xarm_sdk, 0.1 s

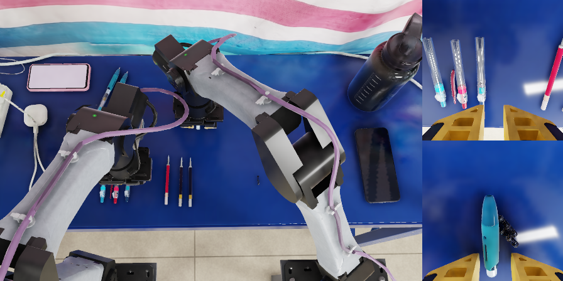R 334 36 13, -3 -2 -100, -4 -100 2, 21. L 204 173 63, -1 1 -100, -1 -100 -1, 11. Camera 1 25 847, 33 -2 -94, -2 -100 1
right.set_servo_cartesian([333.7, 35.9, 12.5, 179.0, 1.9, -2.3])
right.set_gripper_position(195)
left.set_servo_cartesian([203.9, 172.6, 63.2, -179.6, 0.4, -0.8])
left.set_gripper_position(99)

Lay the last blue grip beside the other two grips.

right.set_servo_cartesian([335.8, 39.8, 6.0, 180.0, 0.6, -1.8])
right.set_gripper_position(199)
left.set_gripper_position(94)
